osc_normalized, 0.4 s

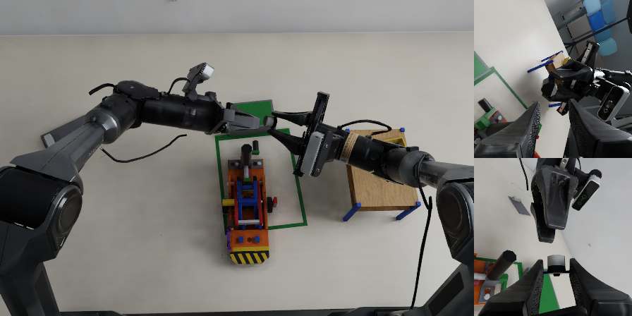R 376 -83 168, 46 87 -16, 69 -24 68, 31. L 371 -28 185, 3 -92 -38, -44 -35 83, 35. Camera 3 3 850, 41 -1 -91, -2 -100 0

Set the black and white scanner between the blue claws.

[0.000, 0.000, 0.000, 0.000, 0.000, 0.000, 1.00, 0.015, 0.012, -0.028, -0.014, -0.314, -0.143, 0.30]
